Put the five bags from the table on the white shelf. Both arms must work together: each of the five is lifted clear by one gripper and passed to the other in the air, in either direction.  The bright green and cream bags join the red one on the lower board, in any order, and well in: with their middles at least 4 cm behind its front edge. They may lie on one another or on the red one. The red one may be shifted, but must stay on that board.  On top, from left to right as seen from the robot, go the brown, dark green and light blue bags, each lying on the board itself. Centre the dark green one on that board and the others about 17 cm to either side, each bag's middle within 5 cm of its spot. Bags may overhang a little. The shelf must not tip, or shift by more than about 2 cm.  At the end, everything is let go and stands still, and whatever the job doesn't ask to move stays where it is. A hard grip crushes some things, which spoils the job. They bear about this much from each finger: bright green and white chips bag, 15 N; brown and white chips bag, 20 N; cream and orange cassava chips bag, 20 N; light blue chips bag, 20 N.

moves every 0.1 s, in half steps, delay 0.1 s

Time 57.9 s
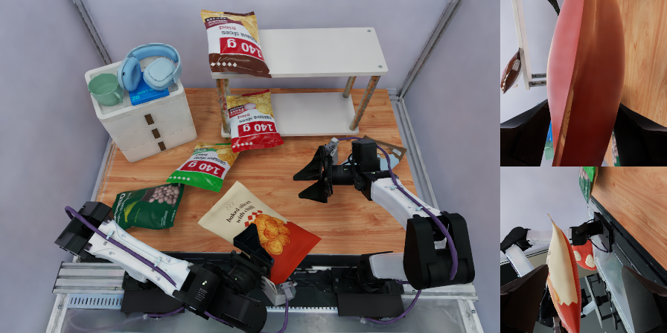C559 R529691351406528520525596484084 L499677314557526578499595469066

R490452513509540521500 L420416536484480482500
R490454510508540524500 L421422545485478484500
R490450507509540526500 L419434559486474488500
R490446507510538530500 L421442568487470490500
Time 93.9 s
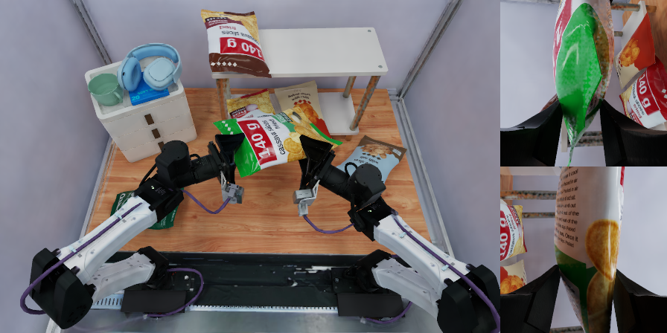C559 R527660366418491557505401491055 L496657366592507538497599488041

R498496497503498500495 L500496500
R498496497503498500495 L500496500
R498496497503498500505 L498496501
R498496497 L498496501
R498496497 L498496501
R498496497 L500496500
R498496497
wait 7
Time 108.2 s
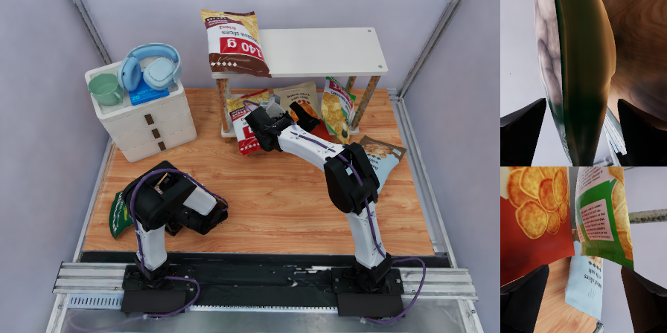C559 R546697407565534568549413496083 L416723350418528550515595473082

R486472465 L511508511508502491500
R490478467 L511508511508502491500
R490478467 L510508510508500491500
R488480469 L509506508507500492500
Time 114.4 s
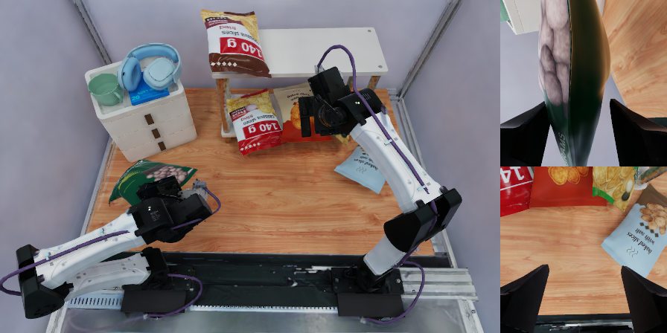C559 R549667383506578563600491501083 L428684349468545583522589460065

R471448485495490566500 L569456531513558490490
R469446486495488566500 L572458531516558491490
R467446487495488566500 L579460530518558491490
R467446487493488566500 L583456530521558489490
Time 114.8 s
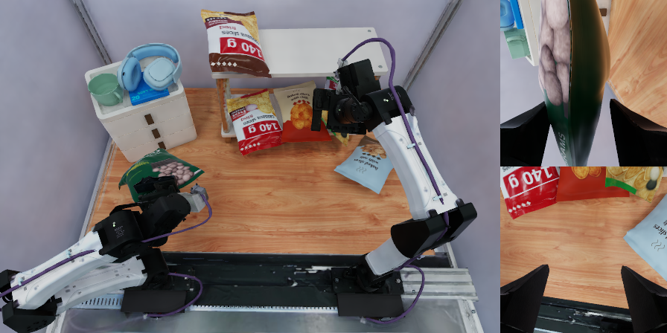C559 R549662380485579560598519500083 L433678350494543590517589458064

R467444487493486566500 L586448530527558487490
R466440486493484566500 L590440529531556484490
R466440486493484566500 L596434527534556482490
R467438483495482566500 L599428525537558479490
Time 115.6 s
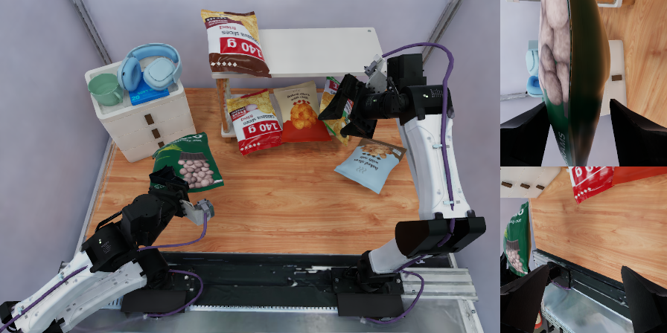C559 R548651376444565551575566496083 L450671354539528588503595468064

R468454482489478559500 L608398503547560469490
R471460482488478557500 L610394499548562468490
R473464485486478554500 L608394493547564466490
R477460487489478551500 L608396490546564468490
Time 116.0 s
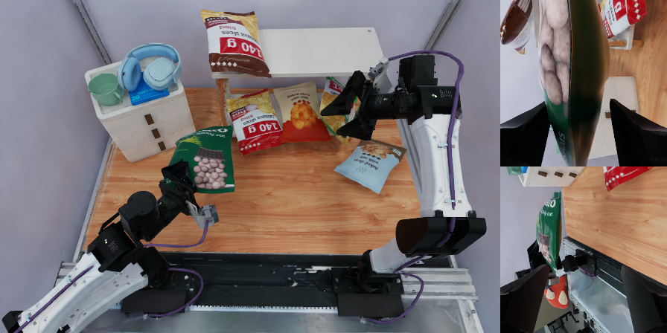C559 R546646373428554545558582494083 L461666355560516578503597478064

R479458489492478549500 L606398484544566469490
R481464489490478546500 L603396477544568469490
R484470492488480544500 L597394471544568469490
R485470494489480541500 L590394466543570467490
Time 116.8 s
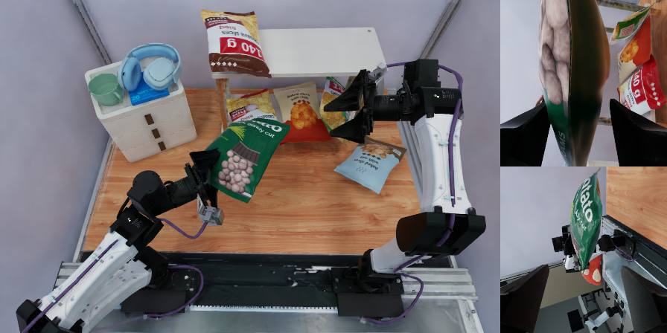C559 R542639368411533532532594490083 L484656354592496539510599488064

R496482505498486524500 L539410455537550476490
R498480507500488523500 L533410457536544478490
R498482507499488521500 L528410461537542479490
R499486508497488522500 L524408462537540479490
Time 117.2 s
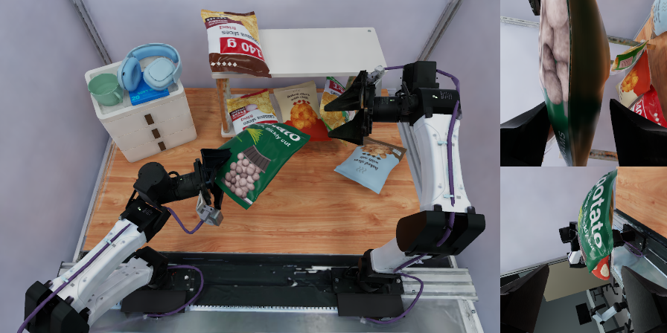C559 R541637367409529529526596488083 L490655351598492519511599487064

R500488507499488521500 L520406467538536481490
R500490510497490520500 L514412469535530480490
R500490510497490520500 L513416467537528482490
R501490512497490520500 L513424470535526483490
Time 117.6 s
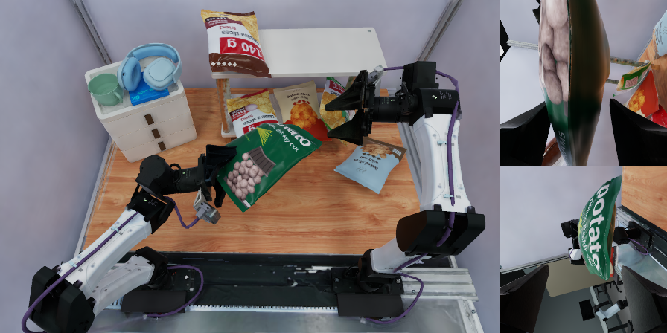C559 R541636366407526527523596487083 L494651349599488505513599490064

R502490509499490518500 L509430476532524486490
R503492510501490517500 L507434480530520487490
R503494510499490516500 L504438482529516488490
R504494512501492514500 L503442480527512487490
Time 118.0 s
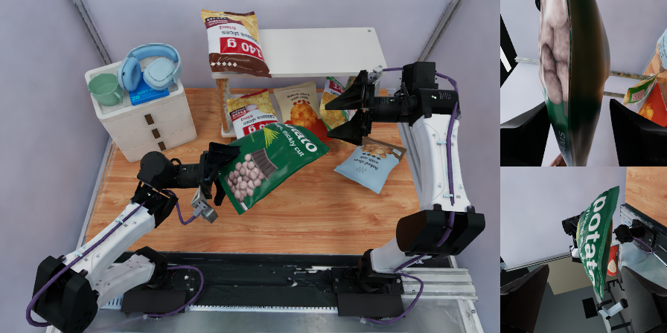C559 R541636366407524526521597487083 L495648347599486494514599493064

R504496512501492514500 L501448484525508486490
R504496512501492514500 L499454488521506489490
R504494512501492514500 L500458490520504490490
R504494512503492513500 L498460491518504491490
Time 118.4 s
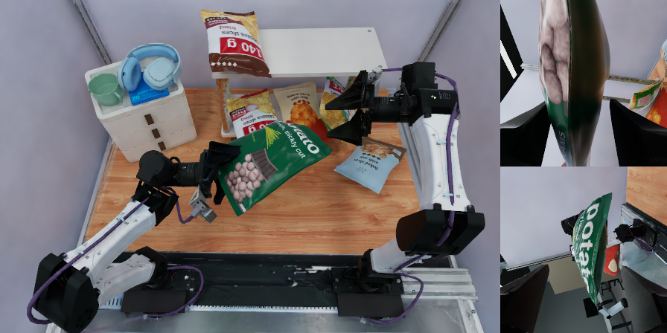C559 R541636366406524526521597486083 L496646346598485491515599496064

R504494512503492513500 L500460493517502489490
R504494512503492513500 L500460493517502489490
R504494512501492512500 L498460494517502489490
R504494512501492512500 L498460494517502489490
R503494510501494512500 L500460493519502488490
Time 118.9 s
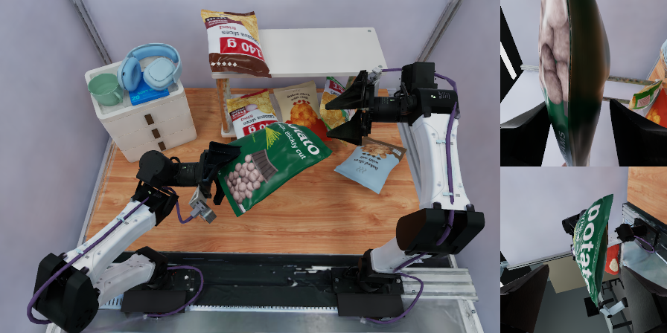C559 R541636366406523525520597486083 L496646346598485490515599496064

R501488504506494511500 L498460494520502490490
R501484502507494510500 L498460494520502490490
R500486500506494511500 L498462494518502491490
R502486499504494509500 L499462496518502491490
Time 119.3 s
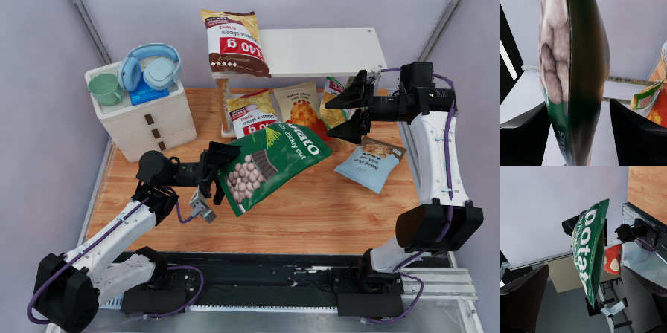C559 R541637367406523525519597485083 L496646346598485490515599496064

R502486499504494509500 L499462496517502489490
R502486499504494509500 L499462496517502489490
R500486497503494510500 L499462496517502489490
R502486499504494509500 L498462494518502491490
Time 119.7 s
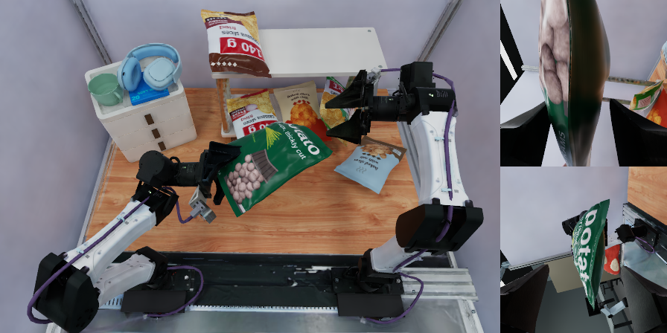C559 R541637367406523525519597485083 L496646346598485490515599496064

R502486499504494509500 L498462494518502491490
R502486499504494509500 L498462494518500491490
R500486497504494509500 L498464494516500491490
R500486497503494510500 L498466494516500491490
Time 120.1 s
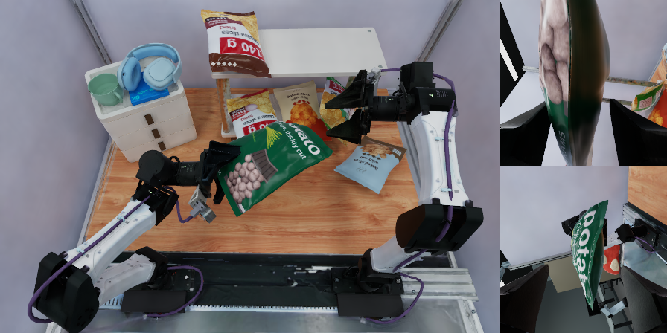C559 R541637367406523525519597485083 L496646346598485489515599497064

R500488500503494508500 L498466494516500491490
R500490500503496508500 L498466494516500491490
R501490502503496508500 L498466494516500491490
R501492502503496508500 L498466494516500491490
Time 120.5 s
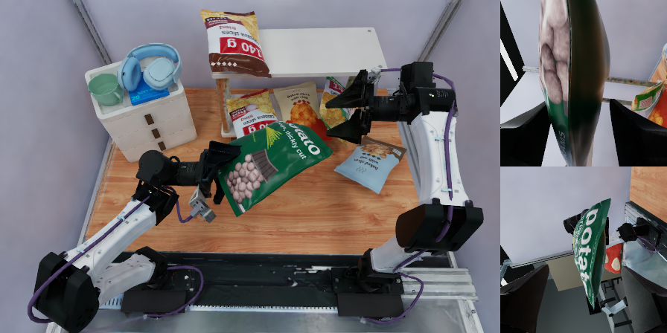C559 R541636367405521524518597486083 L496645346598485489515599497064

R501492502502496506500 L499468496516500491490
R501492502502496506500 L498474497512500493490
R501492502502496506500 L499484498508500497490
R501492502502496506500 L499492498
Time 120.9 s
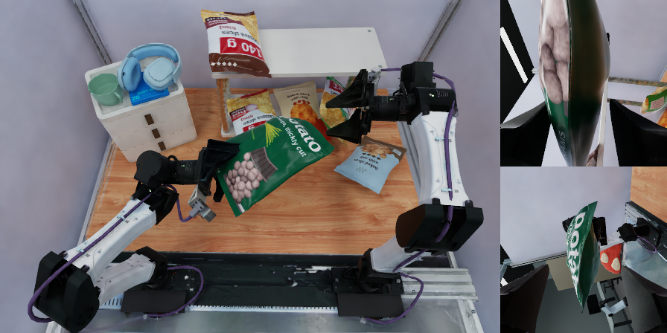C559 R541636367405521524518597486083 L496642346598482488518598502064

R501492502502496506500 L500494497
R501492502502496506500 L500498500
R501492502502496506500
R501494502504496505500
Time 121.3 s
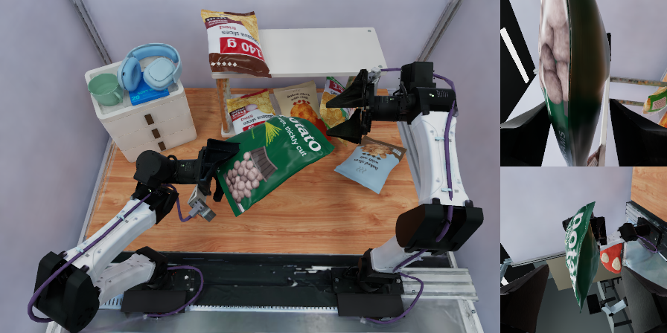C559 R541636367405520524517598486083 L496641345598482488519598503064

R501494502
R500494500
R499494498
R499494498
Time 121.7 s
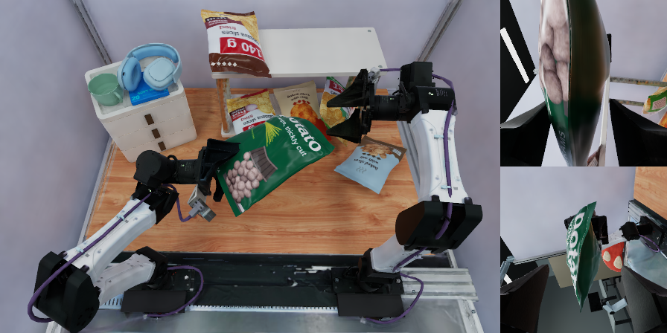C559 R541636367404518523515598486083 L496641345598482488519598503064

R499496498
R499496498
R486496491503496500500 L500498500502500499504
R472498483500492500500 L500500500
R453500471498484501500
R436502459494480502500
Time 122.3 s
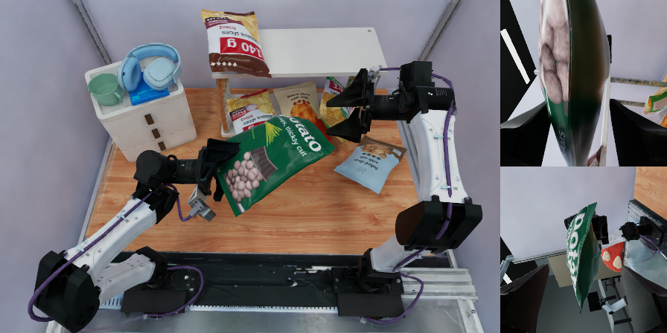C559 R540636367404518522516598487083 L496641345598482488519598504064

R427504450491478502500
R427500448493478500500
R435496451496482501500
R444498460497484500500
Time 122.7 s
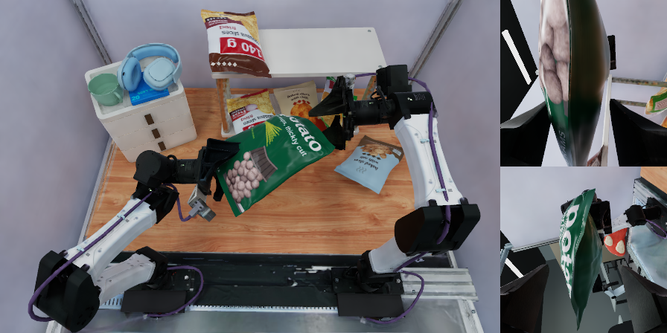C559 R531637362402518509516597484083 L496641345597481488519598504064

R453502465497488500500
R458500472500490500500
R465502474500492500500
R470500477500494500500
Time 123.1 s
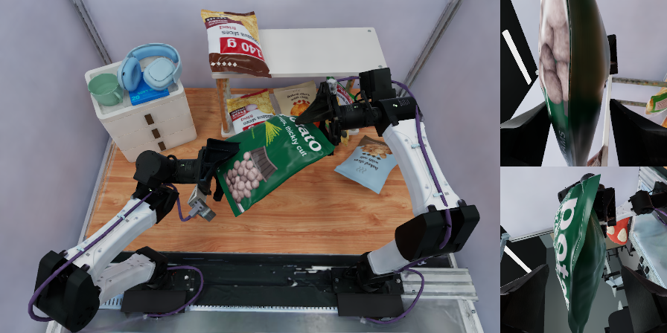C559 R522637356401516499516597483083 L496641345597481488519598504064

R481498485
R487498490
R494498492
R494500492
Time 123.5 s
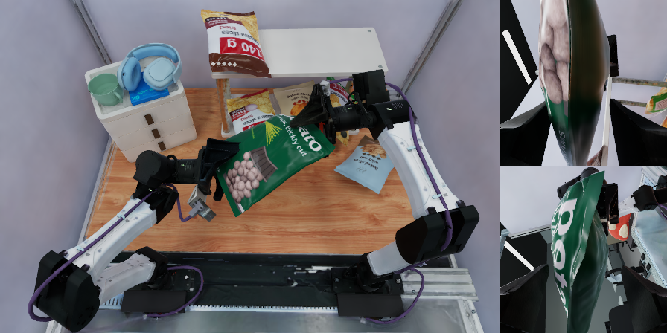C559 R520637354401515496516597483083 L496641345597481488519598504064

R496500491503502498494
R496500491503502498494
R496500491503502498487
R496500491503502498487
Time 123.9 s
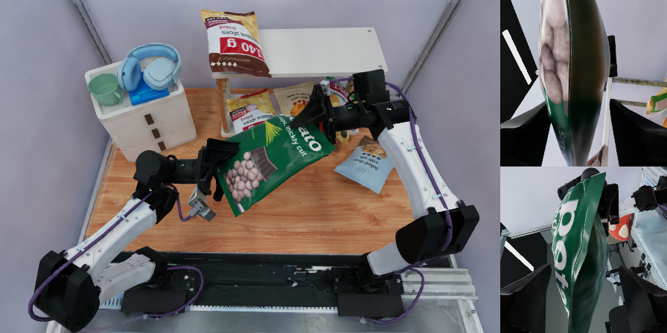C559 R520637355401515496516597483078 L496641345597481488519598504064

R496500491503502498487
R496500491503502498487
R496500491503502498487
R496502491503502498487
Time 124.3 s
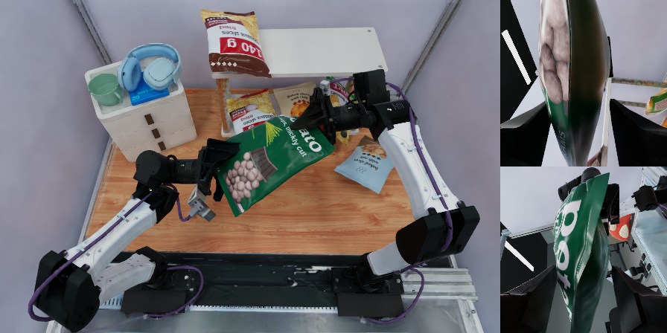C559 R520637354401515496516597483061 L496641345597482487519598504064

R496506495502502496487
R496504498500500497487 L499502506
R496504498500500497487 L499500506
R496504498500500497487 L499498506
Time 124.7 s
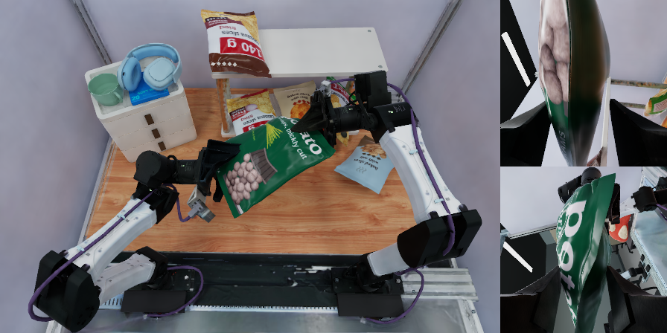C559 R520636354401515497516597484048 L496641345597482486519598504064

R496504498500500497487 L499498506
R496504498500500497494 L499498506
R496504498500500497494 L499498506
R496504498500500497494 L499498506497496500519
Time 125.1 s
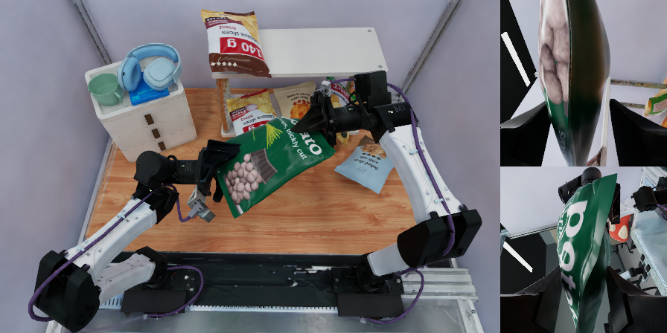C559 R520636354401515497516597484046 L496642345597482486519598504064

R496504498500500497504 L499498506497496500519
R497504500 L499498506497496500516
hold
R502498503
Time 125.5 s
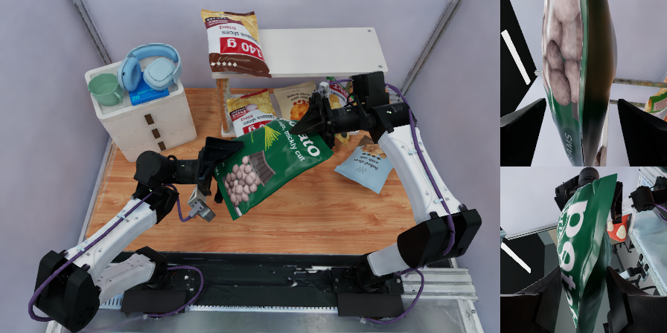C559 R519637353401517497517597484046 L496641345597482487519598504082

R502496503
R502496503
R501494502 L475504494499494498500
R501494502 L450510488497486500500
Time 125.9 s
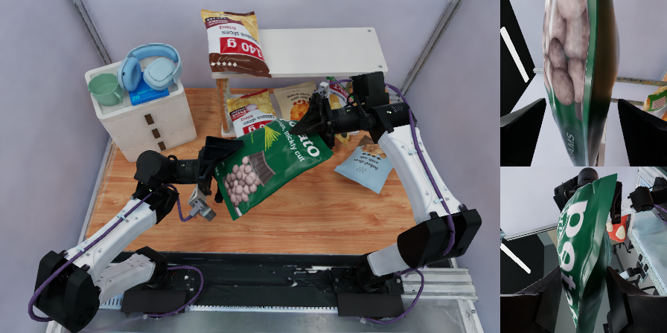C559 R519638353402517497518597484046 L495642346598482489519598503082

R502494503 L425518484494478499500
R505492504 L414524480492476499500
R506492505 L418534485486478501500
R508488507502508499500 L422542487481480502500
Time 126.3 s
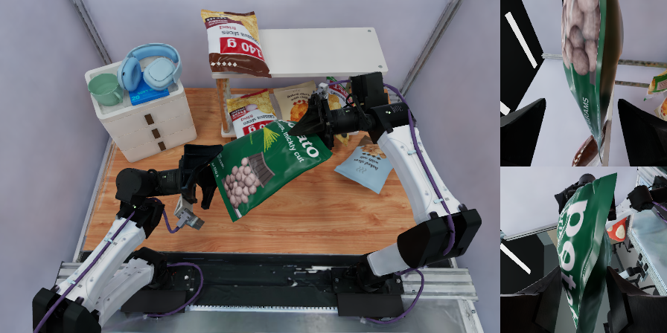C559 R518638353402518497518597483046 L483641343598478503522597509083

R510482510502516496500 L423548486477484503500
R510480510502516496500 L450546488478494504500
R513468510504526492500 L480548500468502497500
R517462515504534489500 L504548512460508490500
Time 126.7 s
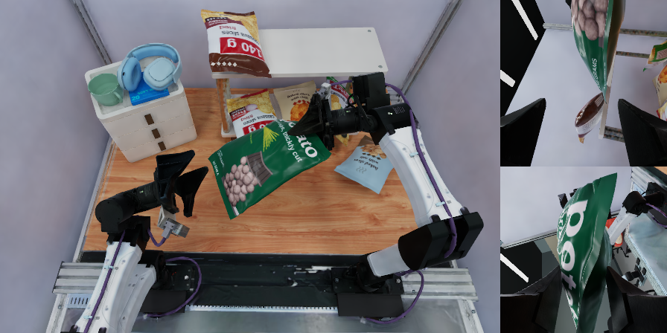C559 R519638353403522502522596483046 L470644343595476520523597508083

R521456521503546488500 L513558527451508482500
R522448526506552488500 L511560544445502477500
R525442529506556491500 L511558557441498472500
R524438535508558494500 L511552557440496471500
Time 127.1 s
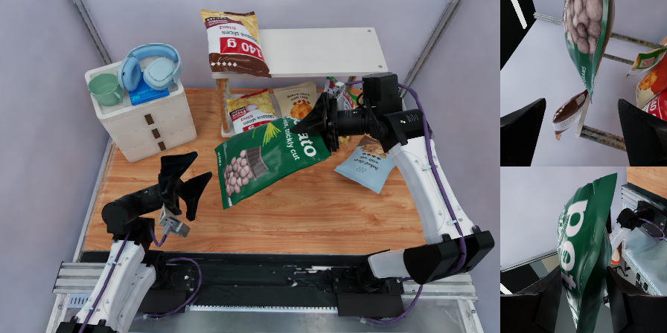C559 R521636354407531520527594479046 L471650346594473522530595489083

R524438542508560497500 L513546553443496468500
R524436545508560501500 L515542549446496469500
R525432549512562506500 L519540548446496469500
R527426555516562508500 L522536546446494469500
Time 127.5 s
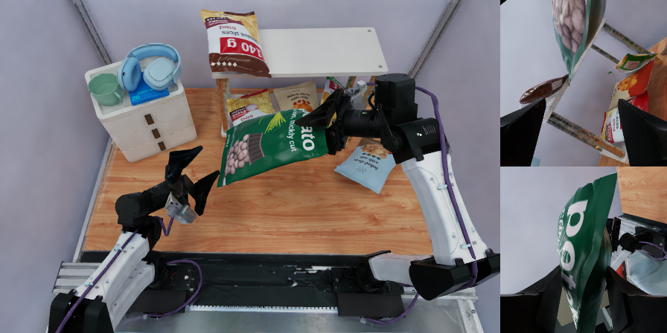C559 R523633356416537539528592473046 L473656353590468530542585468083

R528418559520564513500 L527532542447494467500
R530414565522564516500 L529532538447494467500
R530408573526566518500 L534534537449494466500
R533402576529566521500 L536532538449494466500
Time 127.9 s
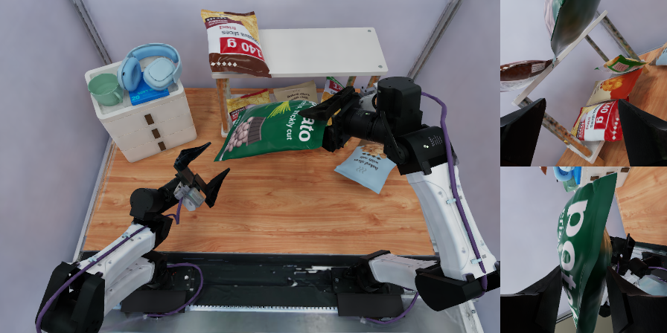C559 R526630361432539562523592467046 L479662360583464542555565447083

R534398580533566523500 L543528533450496465500
R537392585535566526500 L546520530452496464500
R538390592538566526500 L554506524455496461500
R539390596539568528500 L560496522458494462500
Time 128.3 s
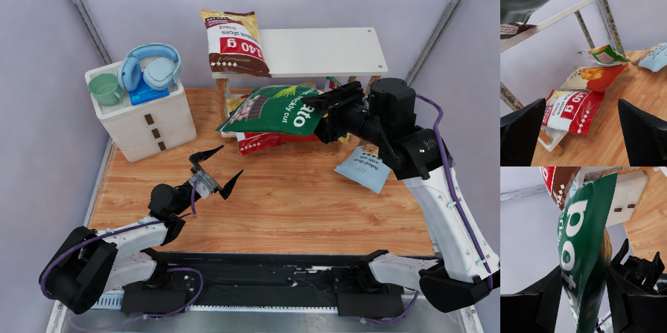C559 R527628368447537577516593467046 L486671365579469553561543434083

R536394606539568525500 L567490522458494459500
R536400613539568525500 L570494519458494459500
R538402619538568524500 L572502515458494459500
R541404620538568524500 L574506508458494459500
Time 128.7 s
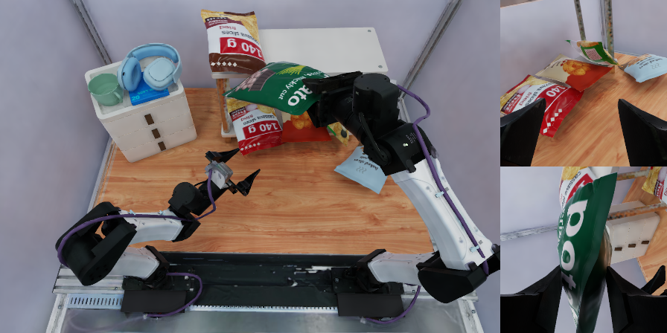C559 R529625381472529591508596472046 L498678368572475564568514428083

R539404591535554523500 L554492504472496466500
R537410588534548522500 L551488501476496465500
R537416588533546520500 L550488500477496467500
R536418596533546520500 L562496495476498468500
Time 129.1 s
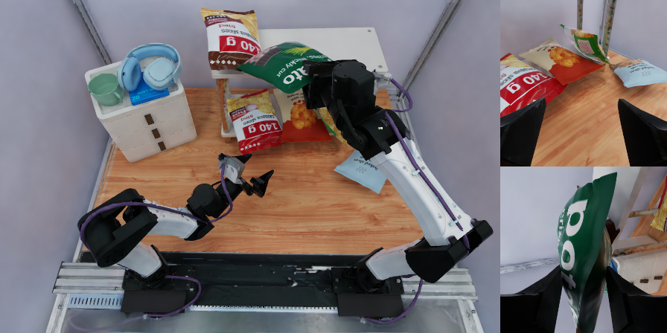C559 R531624393490525596504597476046 L505682369567479571572495431083

R533436606529544518500 L569504488474500469500
R533452606525540516500 L566506487473500468500
R531458607521538514500 L567506486473500468500
R535458579521530514500 L550498492481500475500
